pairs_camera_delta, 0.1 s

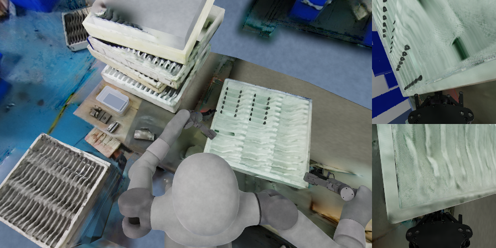R 661 263 1157, -22 -16 96, 24 -96 -10, 0. L 162 -55 1294, 67 -13 74, -51 64 57, 0. Camera 1256, -2 -36 -93

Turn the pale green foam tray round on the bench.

R: position x=-28 y=+20 z=-7 rotation rx=-0.3 ry=-1.4 rz=+0.5 | L: position x=+13 y=-4 z=-5 rotation rx=+0.4 ry=+2.0 rz=+0.8
